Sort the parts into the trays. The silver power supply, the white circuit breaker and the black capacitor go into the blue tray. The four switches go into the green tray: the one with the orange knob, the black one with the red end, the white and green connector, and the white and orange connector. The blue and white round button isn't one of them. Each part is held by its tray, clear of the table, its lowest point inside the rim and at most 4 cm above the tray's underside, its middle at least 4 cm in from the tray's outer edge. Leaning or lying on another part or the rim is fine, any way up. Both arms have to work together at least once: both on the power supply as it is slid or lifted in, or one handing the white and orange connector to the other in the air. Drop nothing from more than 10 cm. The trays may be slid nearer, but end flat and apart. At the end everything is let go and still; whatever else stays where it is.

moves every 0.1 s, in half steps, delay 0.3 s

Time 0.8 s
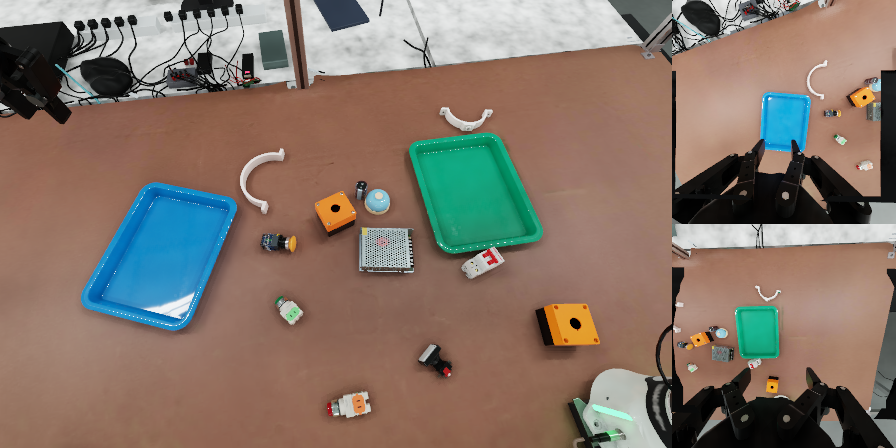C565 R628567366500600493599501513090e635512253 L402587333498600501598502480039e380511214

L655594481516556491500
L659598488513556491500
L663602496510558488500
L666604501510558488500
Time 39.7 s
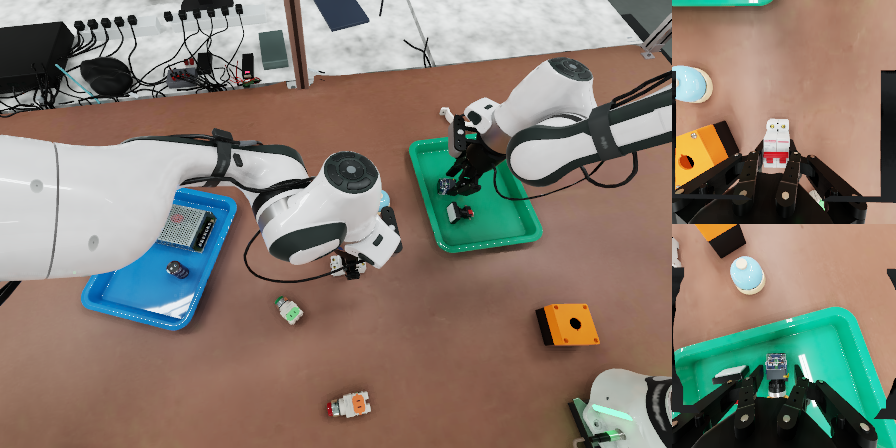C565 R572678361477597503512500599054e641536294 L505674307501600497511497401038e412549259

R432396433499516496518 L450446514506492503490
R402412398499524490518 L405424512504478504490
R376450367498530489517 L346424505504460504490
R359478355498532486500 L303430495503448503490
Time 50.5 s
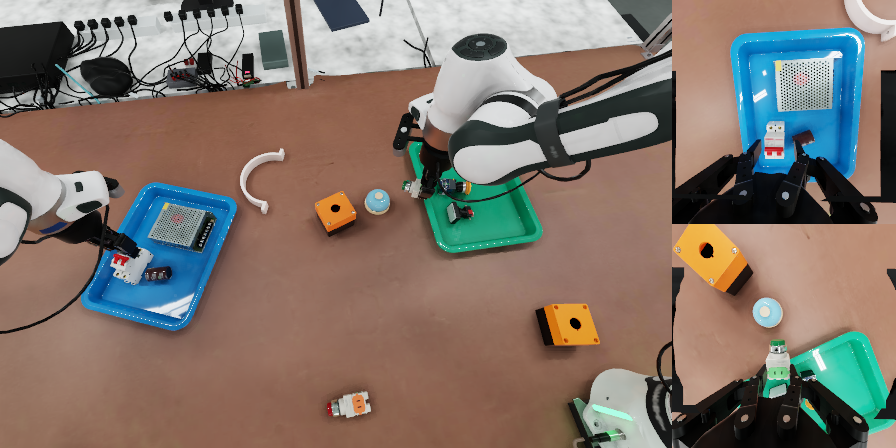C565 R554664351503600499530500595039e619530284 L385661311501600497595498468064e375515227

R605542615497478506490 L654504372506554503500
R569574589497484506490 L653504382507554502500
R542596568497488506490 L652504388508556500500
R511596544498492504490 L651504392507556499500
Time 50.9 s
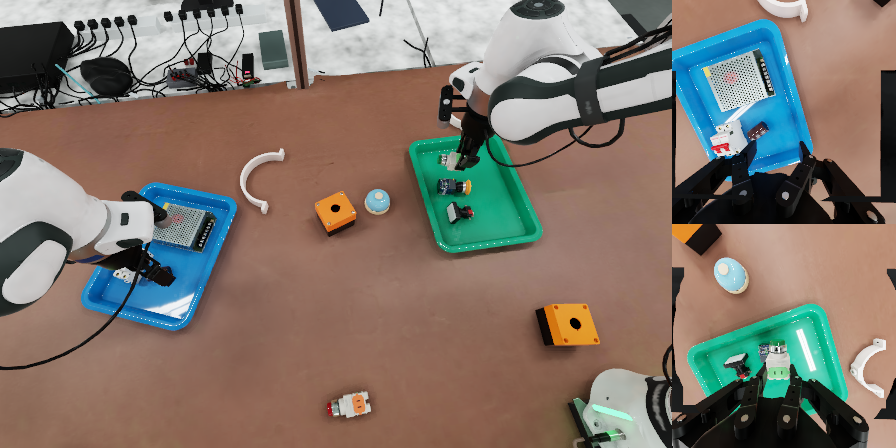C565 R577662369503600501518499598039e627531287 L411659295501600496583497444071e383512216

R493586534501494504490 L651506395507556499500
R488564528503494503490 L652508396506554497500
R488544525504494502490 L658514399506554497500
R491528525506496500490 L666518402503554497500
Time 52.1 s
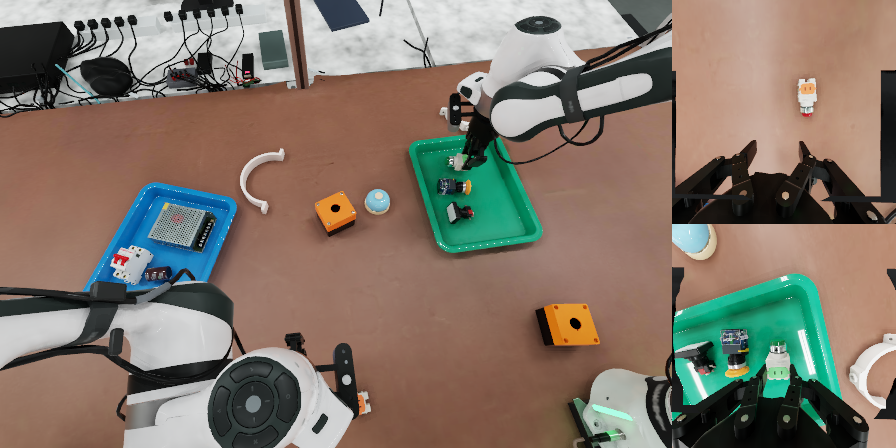C565 R585677378501600498512502599039e631541298 L485663246500600501506501400071e400518225

R497504506 L570560473499514501500
L537546493
L518528502
R500498497 L511510506
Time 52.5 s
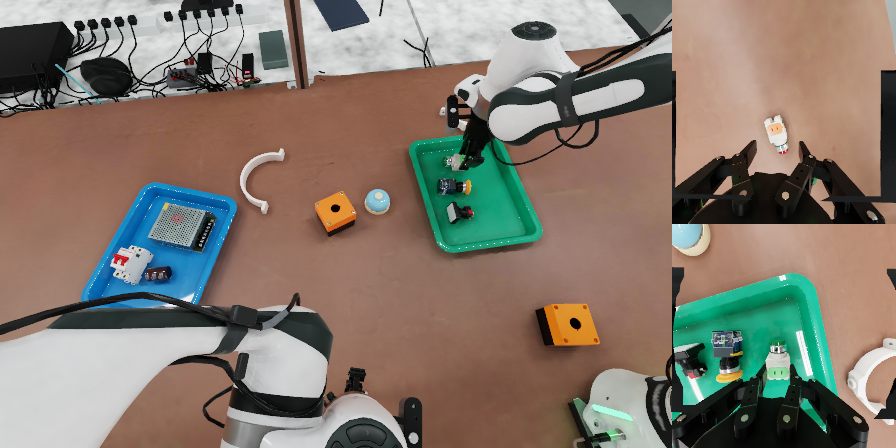C565 R585679379501600499511500599039e631543299 L505668234500600499485499401071e412528235

R502496496 L507500504
R502498496 L506496503
R502498496 L504498502
R502498496
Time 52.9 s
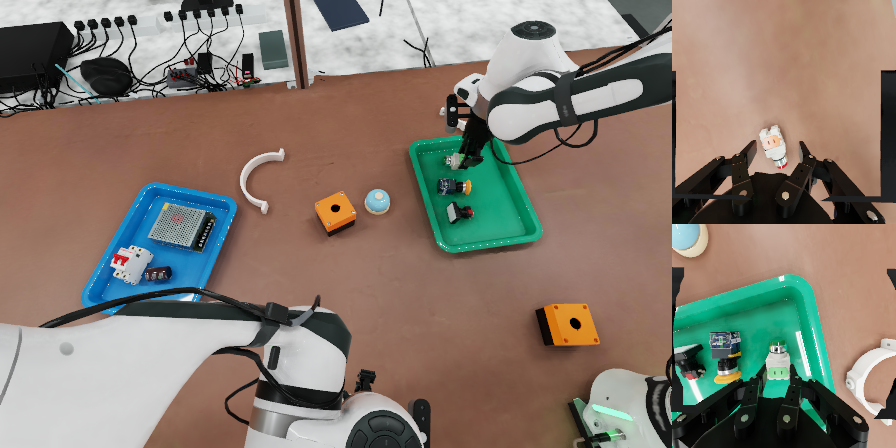C565 R584679380501600500511500599039e631543299 L508673233499600497483497401071e417533238

R502498496
R502498496
R502498496
R502498496
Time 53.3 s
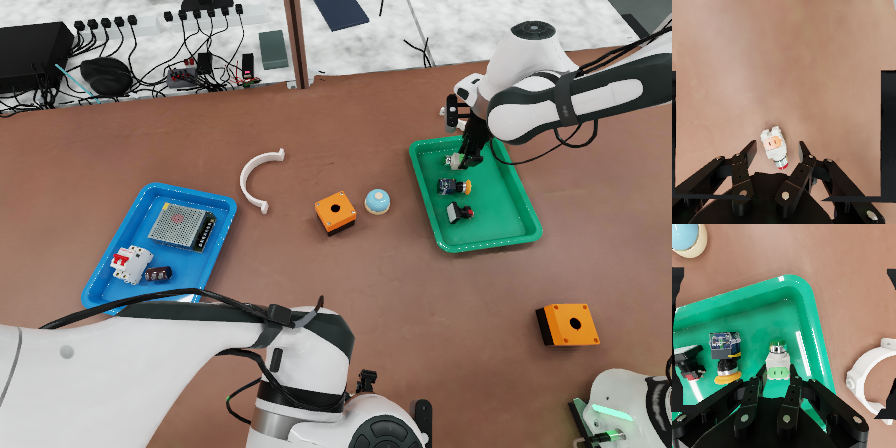C565 R584679380501600500512500599039e631543299 L509673234499600499484499401071e417533238

R502498496
R502498496
R502498496
R502498496
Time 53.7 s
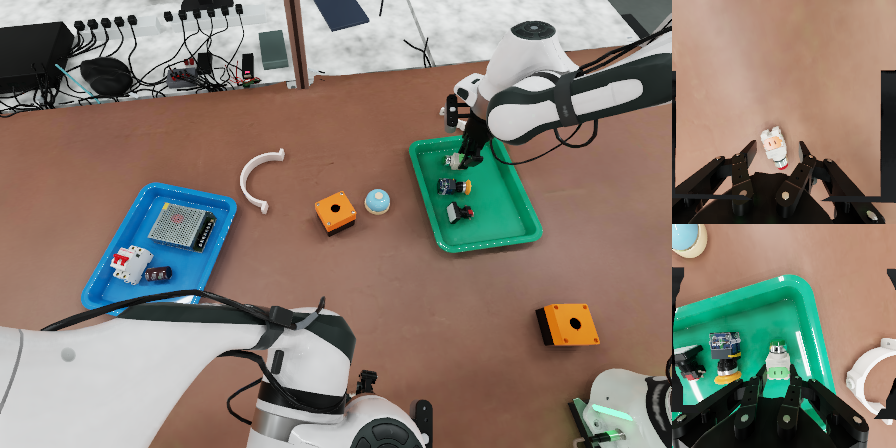C565 R584679380501600500512500599039e631543299 L509673234499600499484499401071e417533238

R502498496
R502498496
R502498496
R502498496
R502498496
R502496496
R502498496
R500498497
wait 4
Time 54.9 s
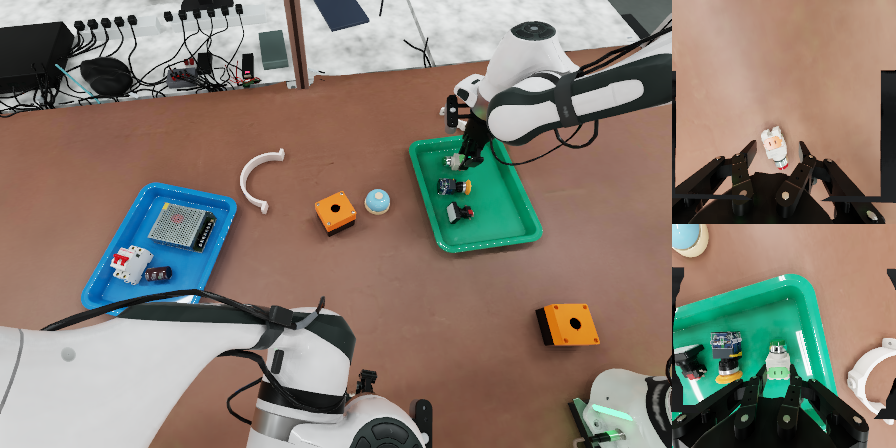C565 R585679379501600500512500599039e631543299 L509673234499600499484499401071e417533238

R500496500500500500520 L504500504500484500500
R501496501500500500520 L508500512500468500500
R501496501500500500520 L514508515500458500500
R499496501500500500513 L516518515500454500500
R497478500 L517532509497464500500
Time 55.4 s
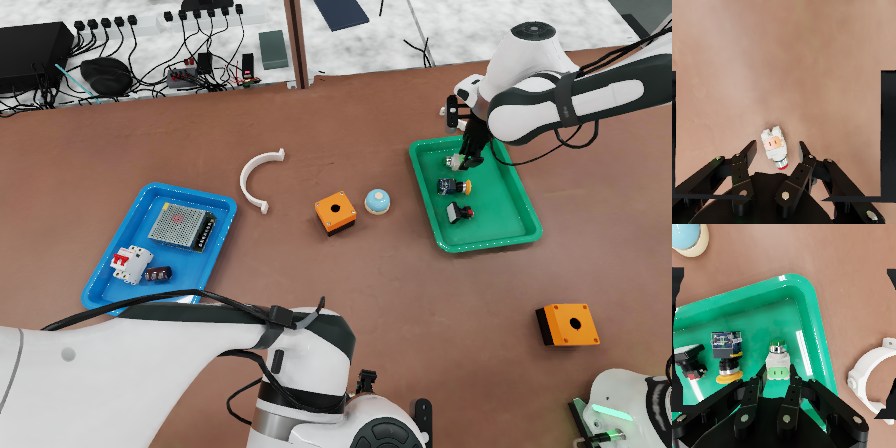C565 R585679379501600499512500599042e631542299 L509673234499600499488499401071e418533238

R499462499 L518544502497474500500
R482428475490516504500 L517552495494484500500
R468400454481532506500 L516558491493490498500
R441394416468556513500 L514556492493494498500
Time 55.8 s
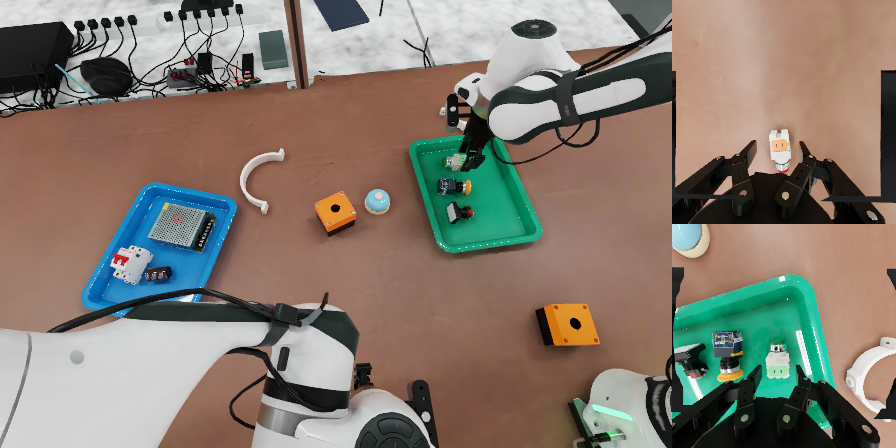C565 R585678379502600500511500599059e631541298 L510674237499600502507502400071e419533237

R423400391461572517500 L513550493493496498500
R411422372457582524500 L510536496494498497460
R408444364454588530500 L510526496496498498460
R408460364458590537500 L507518496496498498460
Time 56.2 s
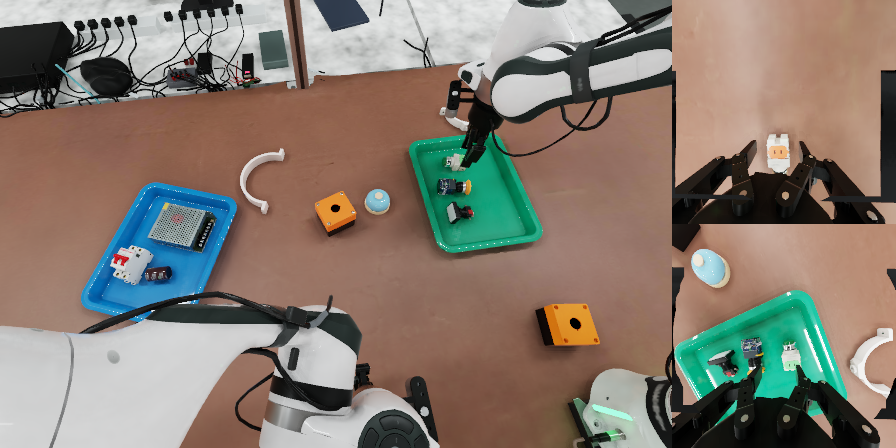C565 R579665372499599490529510595059e630536293 L511679237499600501511501401071e422536237

R411466364459592541500 L504514496496498498460
R412466371467594544500 L503512494496498498462
R417466375473596544500 L502512496496498498462
R433468390483586538500 L501492499496496498462
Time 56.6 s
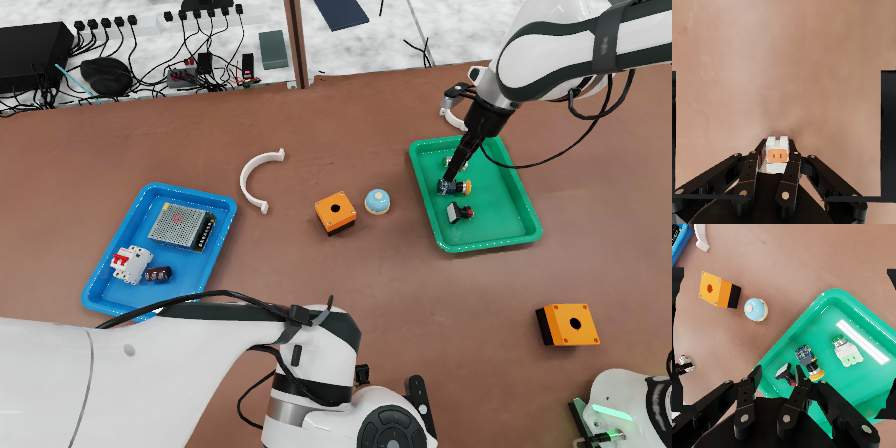C565 R563655351476593471562537569059e631529285 L511681237499600501512501401038e423537238

R448472403490576534500 L500472503496496498490
R471478434501558524500 L510448540486478497490
R484482460505544517500 L517428574477462496490
R495484491508526509500 L524426623468442492490
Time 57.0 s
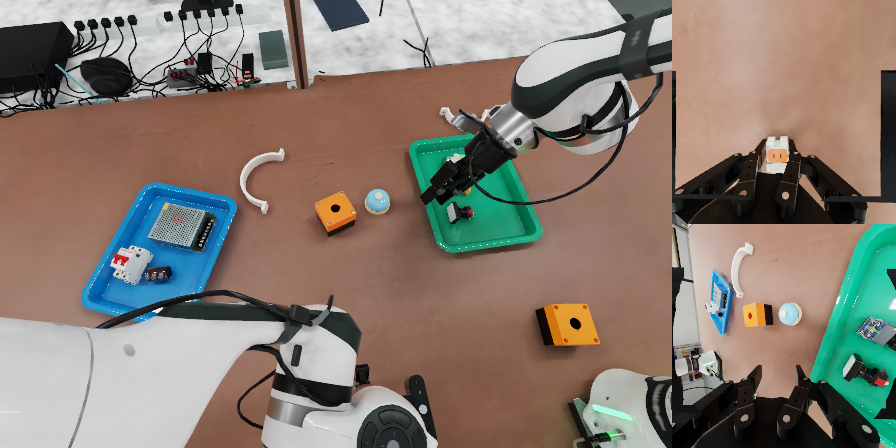C565 R547651331442577473572564526059e632521275 L511680237499600501512501401038e422537238

R498484513510514505500 L530438652462432489490
R499484525510508505500 L537458665458424482490
R496484531510506505500 L544476664457422477490
R496484528510506505500 L556490656456422470490
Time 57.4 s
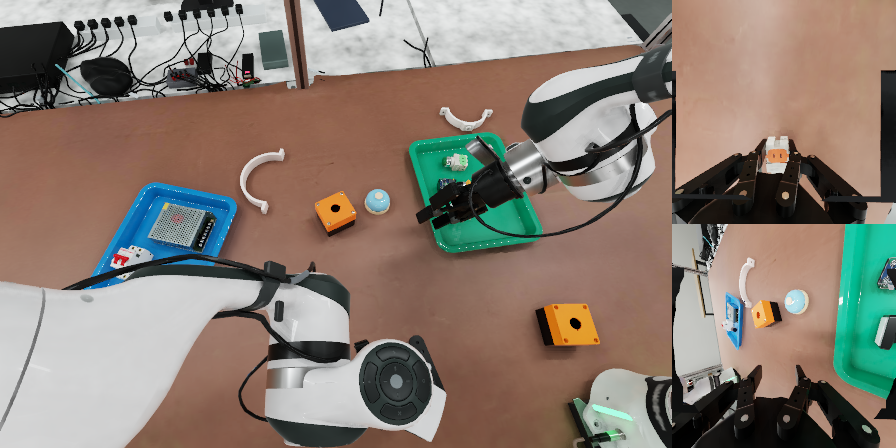C565 R544650320432572484571569509059e628516264 L514671249503600493532493406038e418536242

R495486527510506505500 L566500652456420467490
R494486522510504505500 L572502657460416460490
R494488517506502503500 L577500661463414458490
R494490511 L575496665469414455490
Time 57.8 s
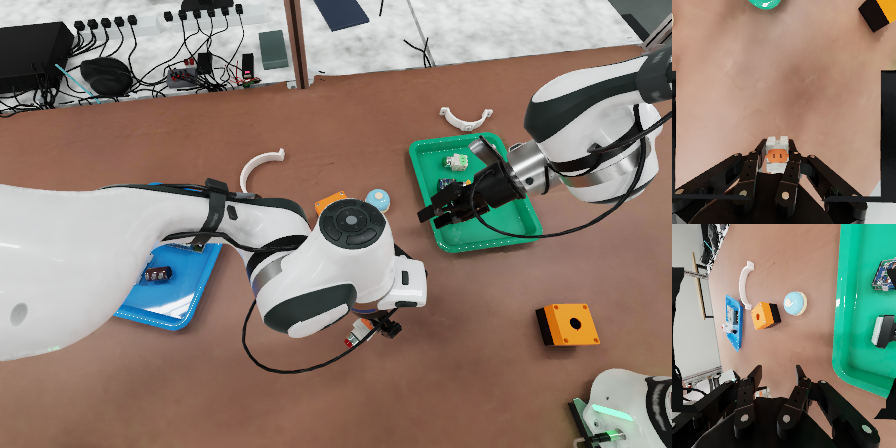C565 R545649321432572486571570509059e628516263 L517664277518597483565475428038e411539251

R496494507 L572494668472414452490
R497498503 L567492659476420454490
L561494651480424455490
L554496628486436461490
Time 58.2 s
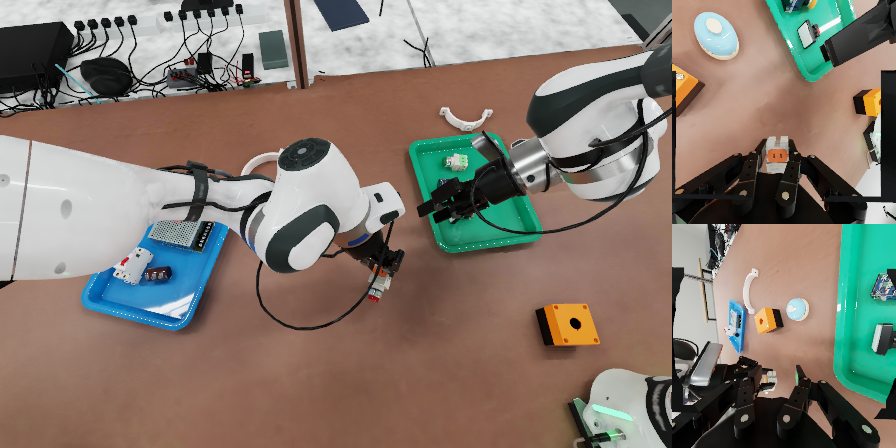C565 R544648323431571489571570510059e628516262 L525662303543589484581454463038e407548260

L547498612488444464490
L537502583490456471490
L529506566491466478490
R492510497 L521510543491478484490
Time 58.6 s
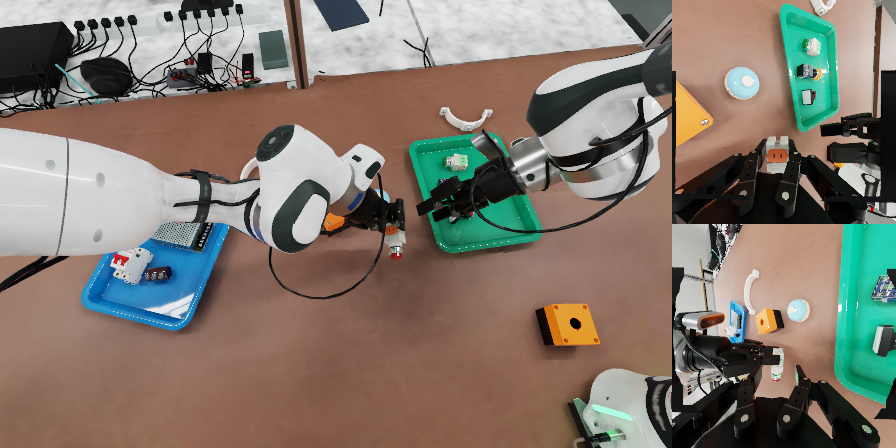C565 R544647324431571490570570510059e628516262 L531660324562578499578438494038e407556266

R482520495 L516510526492484488490
R466536493 L511510517493490490490
R452552490 L508512512493492493490
R441564489 L507512510493492493490
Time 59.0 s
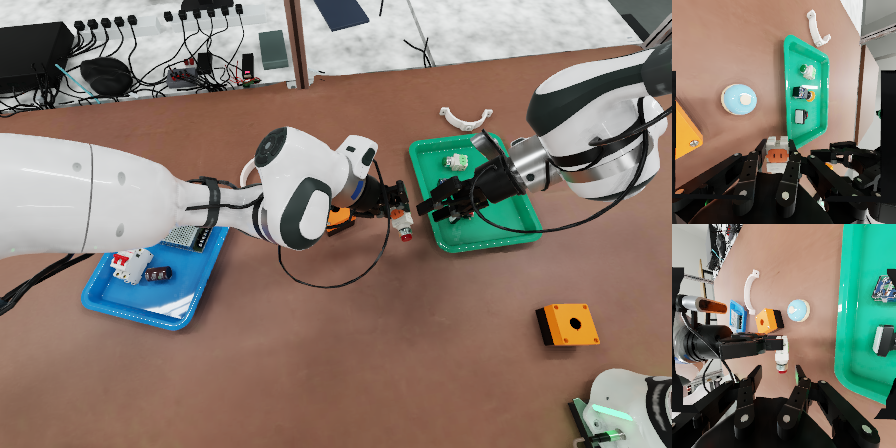C565 R544647324431571490570570510059e628516262 L535659333568573507573432505038e408561268

R434568491 L505514512493492493490
R442560497497498506500 L505514509495494494490
R452552501497498506500 L504512507497496494490
R467538506497500506500 L503506503
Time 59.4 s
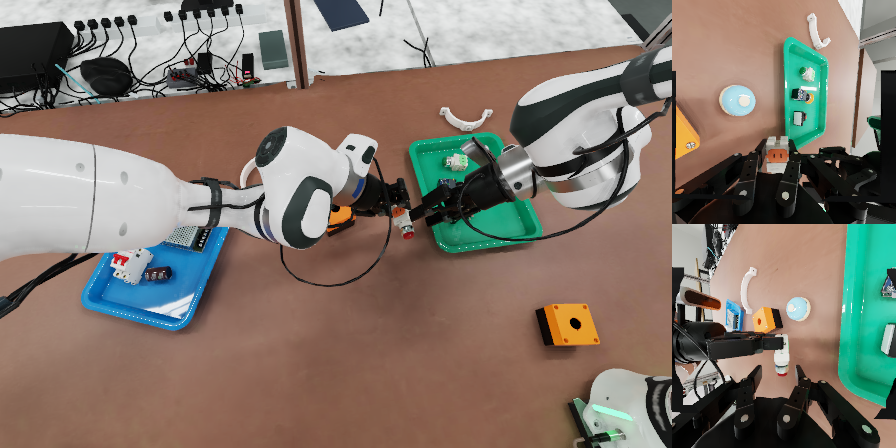C565 R540652322432573491572569511059e628517267 L535659333568572508572431507038e408562268

R479528506
R484520507 L497494500
R486516505 L499492499
R487514504 L499494499
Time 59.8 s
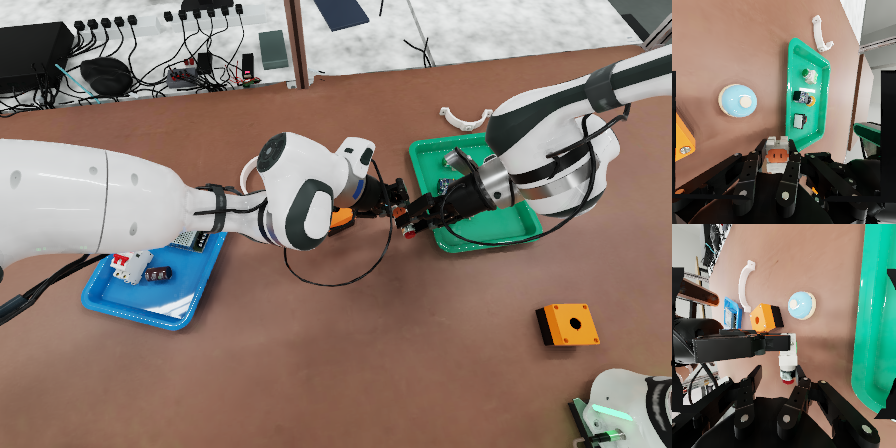C565 R535657321431572490571570511059e629522275 L536661334570571509570430512038e409564269

R489516502 L496498498
R490516501 L494500497
R493514501 L494500497
R497510503 L494500497
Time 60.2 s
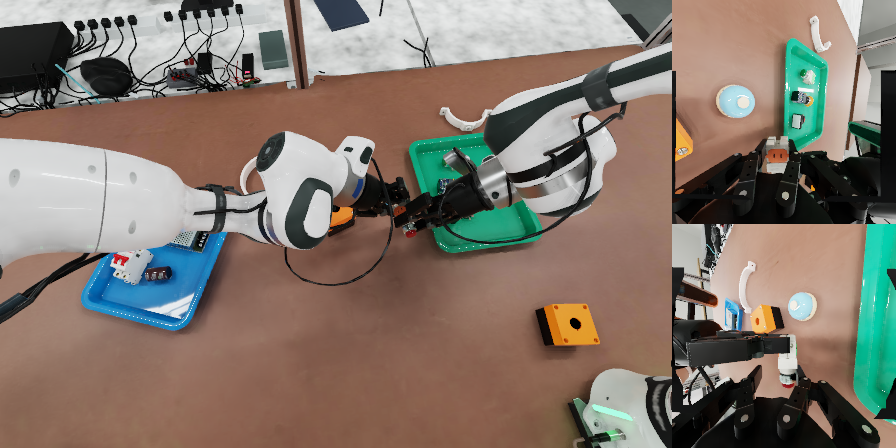C565 R534657322431571490571570510059e629523277 L536660335571570509569429511038e408565269

R500504503 L494500497
L496500496
R503496500 L496500496
R501494499 L496500496
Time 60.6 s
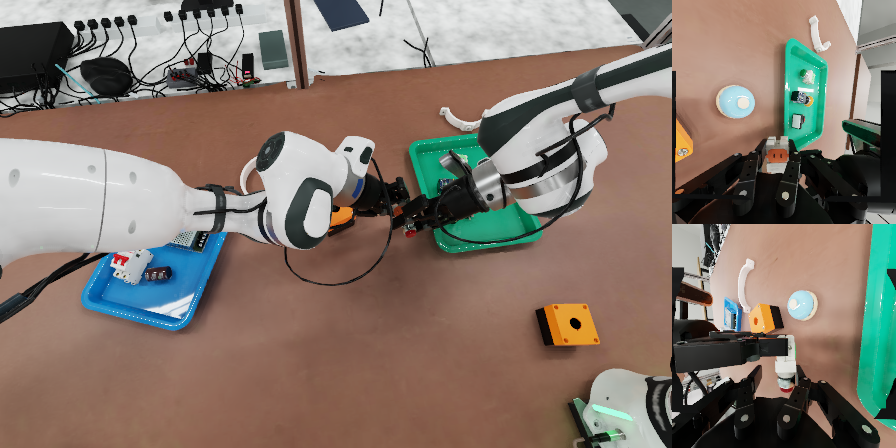C565 R533660322430571489570571510059e629525280 L536660335571570509569429510038e408565269

R503496497 L496500496
R503496497 L496500496
R503496497 L496500496
R503496497 L496500496
R503496497 L496500496
R503496497 L496500498
R503496497 L496500498
R503496497 L497498500
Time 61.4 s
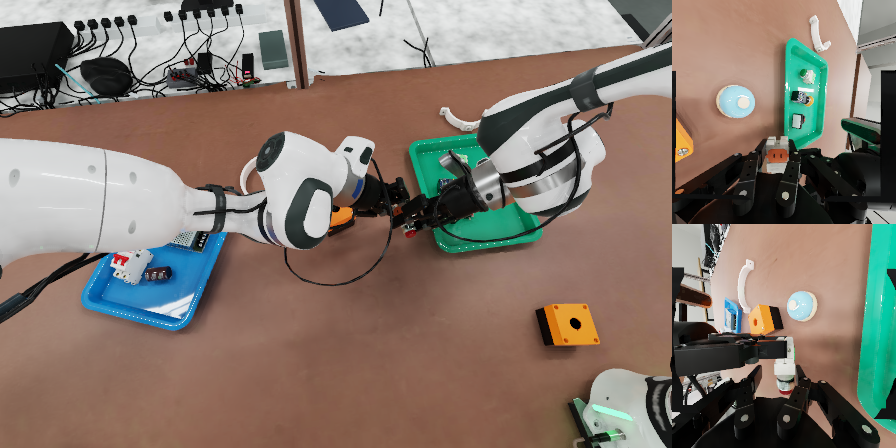C565 R532660322430570489570571510059e629525281 L536660335571570509569429510038e408565269

R503496497 L496500501
R503496497
R503498497
R504498496
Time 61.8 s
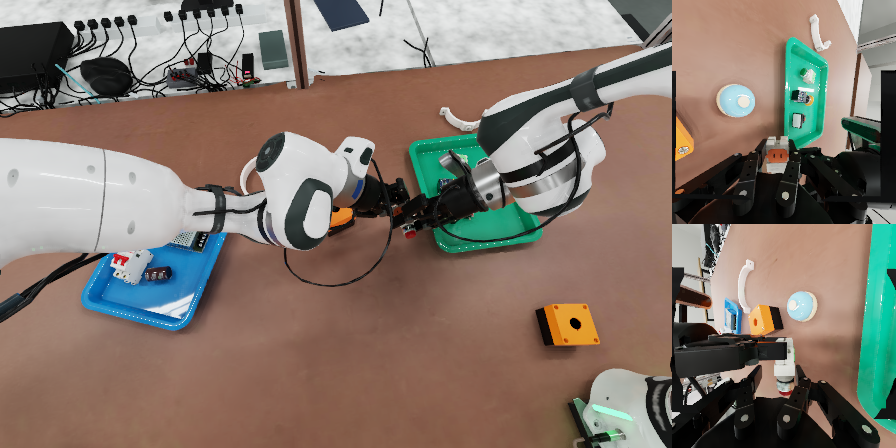C565 R532660322430571490570571510059e629525281 L536660334571570509570429510038e408564269

R503500494
R502500496
hold
hold
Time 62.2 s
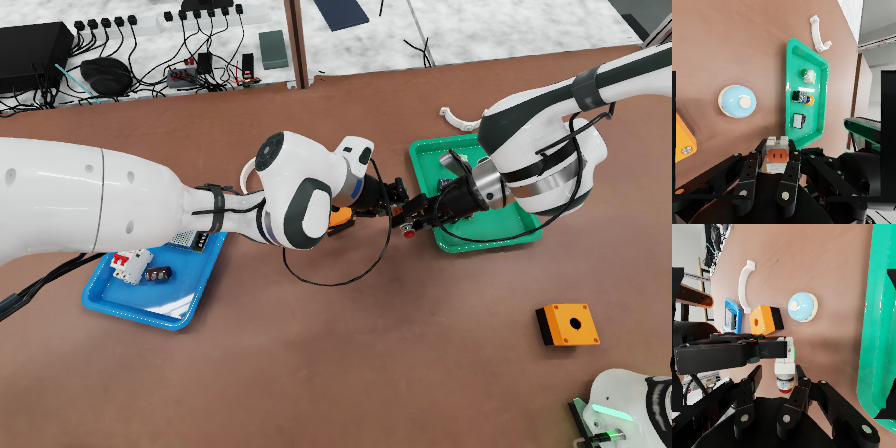C565 R533659322430571490570571511059e629525280 L536660334570571509570429510038e408564269

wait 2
R504504502
R508508503
R508508503497500500460
R508508503499500501460
R507506504499500501460
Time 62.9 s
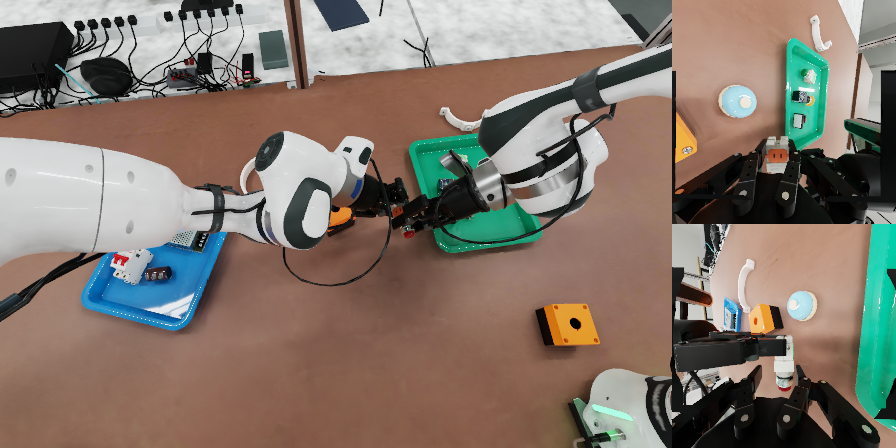C565 R533659322430571490570570510059e629524279 L536660334570571508570429510038e408564269

R504506504499500501460
R496500504500498503472
R496500504500498503472
R496500504500498503472
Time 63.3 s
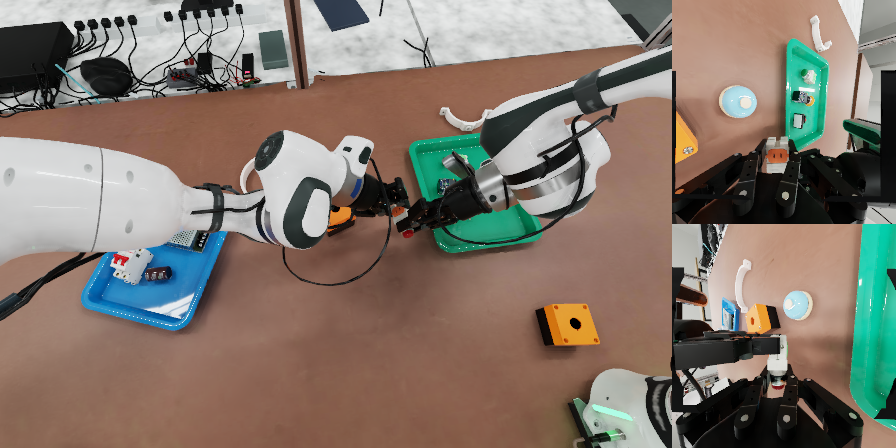C565 R534660322431572490571570510028e629524280 L535660335570571508570429510038e408564269

R496500504
R496500504
R496500504
R496500504
R496500504 L504500499500500500530
R496500504 L503500500500500500530
R496500504 L503498500500500500530
R497504503 L503498500500500500521
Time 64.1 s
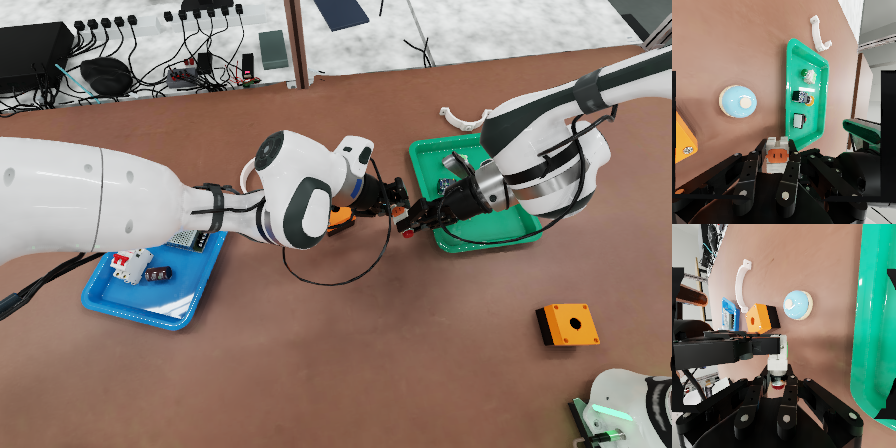C565 R534660322431571490571570509028e629524280 L535660335570571508570429510038e408564269

R520508506500500492490 L484484501500500500508
R538512511500500486490 L469470502
R580512530501500472490 L438442489498498515500
R613508545503504459490 L410418474496500528500
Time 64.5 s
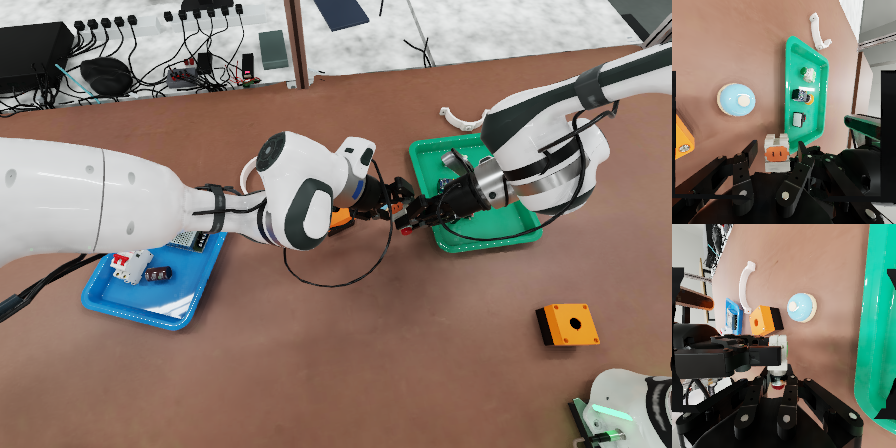C565 R533659323430570490569571511028e629524280 L536660334570571508570429510068e408563269

R648500562506506448490 L403420449489502562521
R615488544507506458490 L415436453492500559521
R627480543509506454490 L424442448494498582520
R642478540509506448490 L444458446497500588506
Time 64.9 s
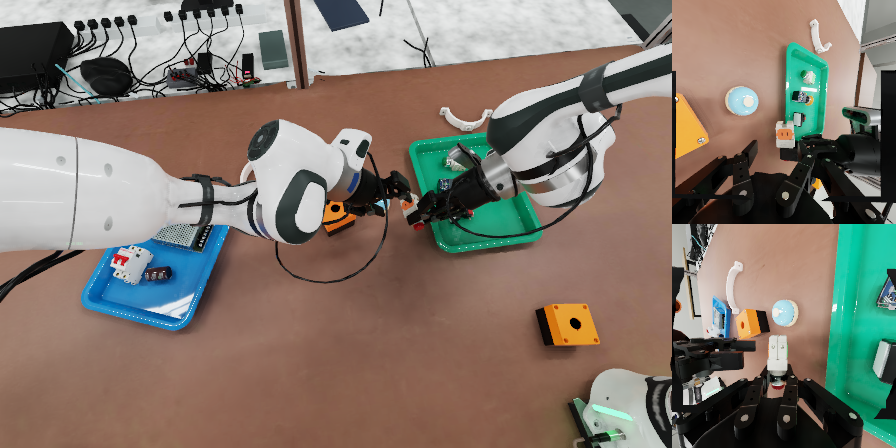C565 R544663329438578488576563513028e630524279 L531655333566575507574434511069e407557266

R669482552508506438490 L452480446494500596500
R679488560509508437490 L473488471497500576500
R680494564512508437490 L489500494499500558500
R656512559512508445490 L497518517502500534500
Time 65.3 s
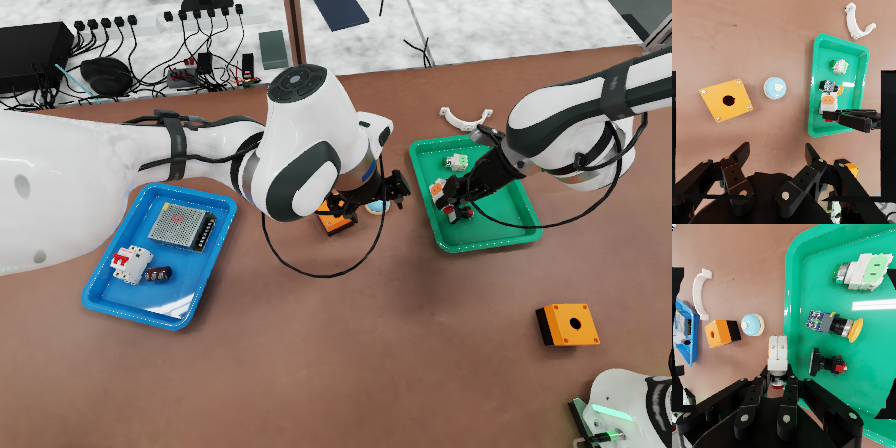C565 R563664339457590491589544516028e630521275 L519645322531595500594469513089e414542252

R631528555510508452490 L499532531502500520500
R586546540507506466490 L500534535504500510500
R550564530505506479490 L499528534504502507500
R513566520503506489490 L500520527504502507500
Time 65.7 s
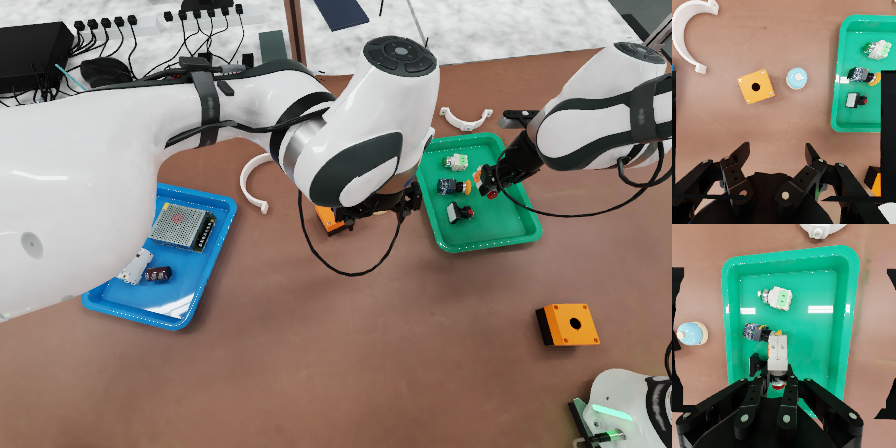C565 R592666349488599496598513517028e630520273 L517641315504600497599497514089e422543246

R494562517504506496490 L501514524505502506500
R484544515504506499490 L505510520504502504500
R483526514506506500490 L507506513
R484512515507506499519 L507502507
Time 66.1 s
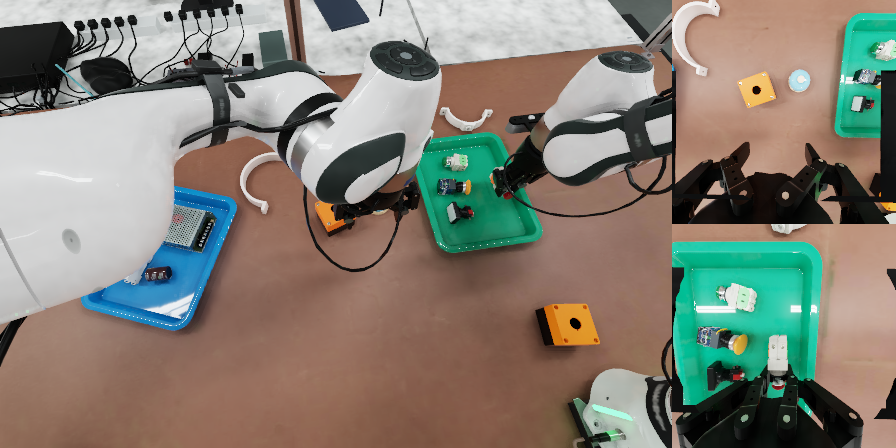C565 R603674352500600497599500517028e631523277 L516644318501600497599499514089e424547248

R485502514508506500519 L506498503
R487498512508506500519 L501496499
R487496509506504500512 L500496497
R487474507506504500500 L497498497
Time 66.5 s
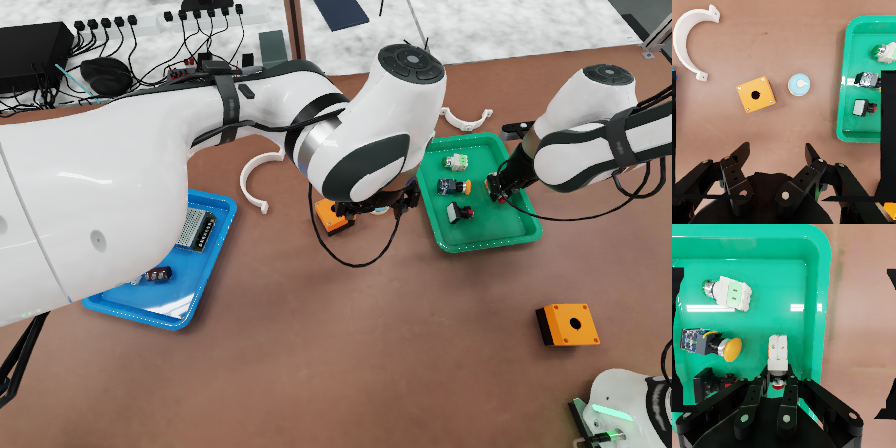C565 R603679352501600496599500517031e630526282 L517645320500600499599500513089e425549249

R487450507506504500500 L497498497
R488396505506504500500 L497498497
R489346500504504499500 L497498497
R489314491503506500540 L497498497
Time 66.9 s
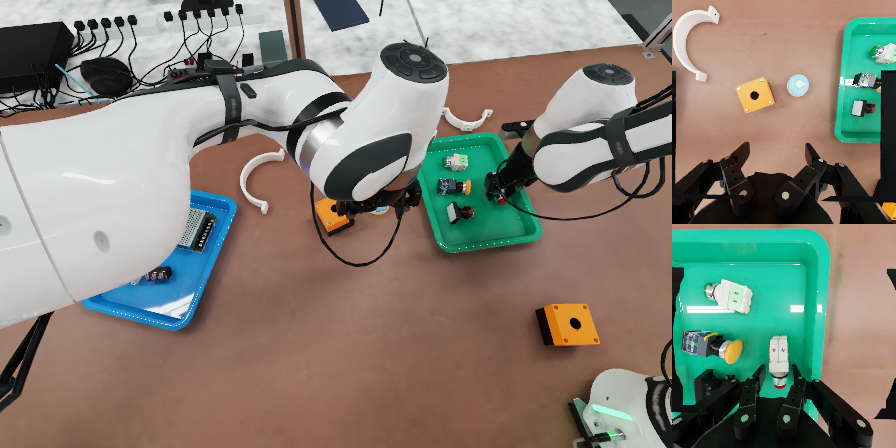C565 R603679353500600497599500517047e630525281 L517645320500600499599500513089e425550249

R489300485501504501540 L497498497
R494334479503502503540 L497498497
R495374477501500504529 L497498497
R495428477501500504517 L497498497
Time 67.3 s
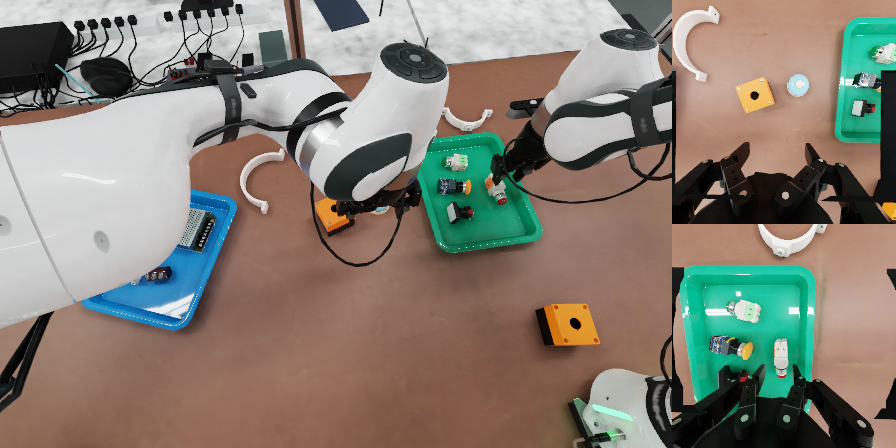C565 R602663356502600499599498515054e630520273 L517645320500600499599500513089e425550249

R494468479500500506505 L497498497
R494490481 L497498497
R492496480497500506500 L497498497
R492494483 L497498497
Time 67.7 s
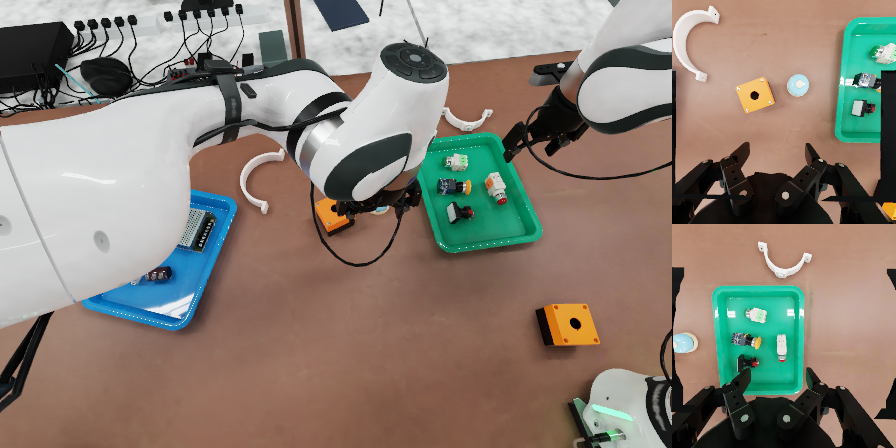C565 R602644356503600500599497515089e630514259 L517645320500600499599500513089e425550249

R491494484 L497498497
R493492487 L497498497
R496492490 L497498497
R500492492 L496498498
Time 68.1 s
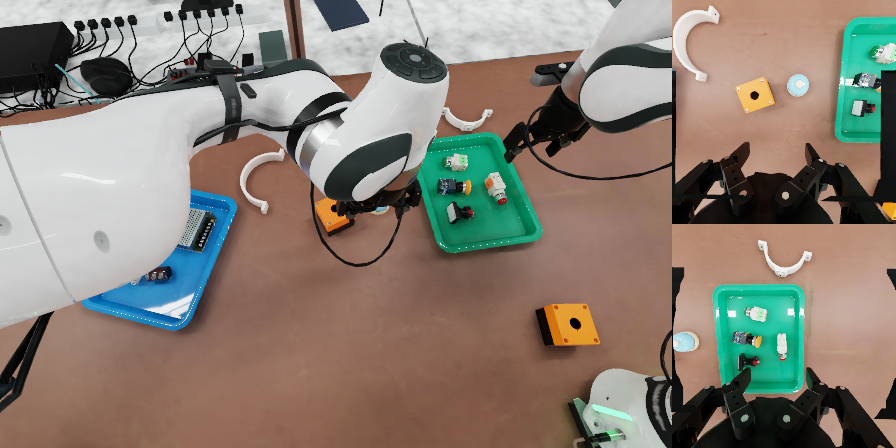C565 R602644355502600499599498514089e630514259 L517645320500600499599500513089e425550249

R502492493 L496500498
R502494496 L496500498
R501496499
hold
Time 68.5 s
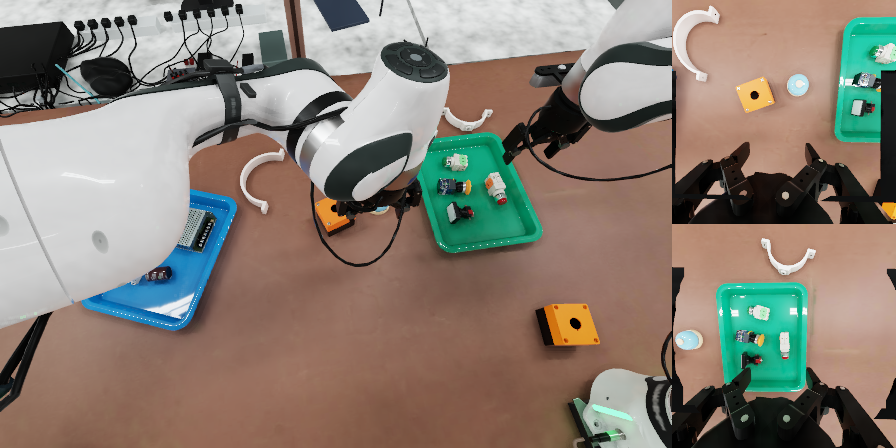C565 R601644354500600499599500515089e630514258 L517645320500600499599500513089e425549249

hold
hold
hold
hold
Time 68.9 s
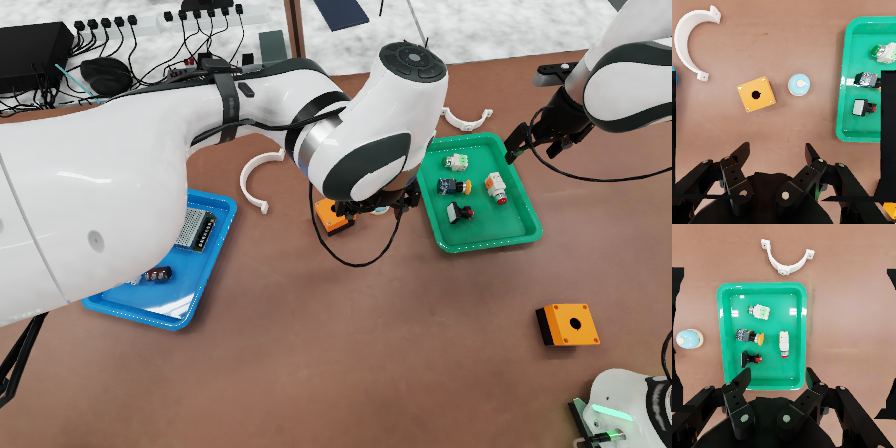C565 R601643353501600499599500515089e630514257 L516645320499600498599501513089e425549249

hold
hold
hold
hold
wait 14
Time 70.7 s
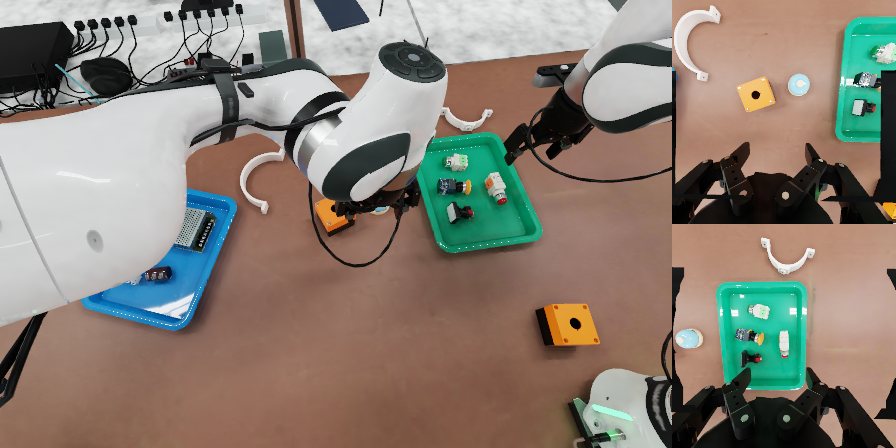C565 R601643353501600499599500515089e630514257 L517645320500600499599500513089e425549249

done
